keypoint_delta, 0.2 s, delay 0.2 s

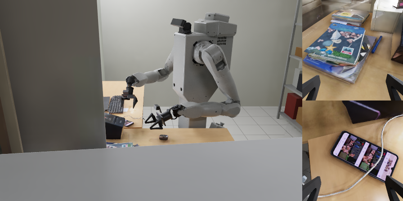R -182 751 1921, -9 79 -60, -98 3 19, 89. L -13 726 1536, -88 33 -34, -35 2 94, 89. Camera 867, 0 34 94, 100 0 0

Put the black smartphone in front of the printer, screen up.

R469489461538527569535521502 L500503500
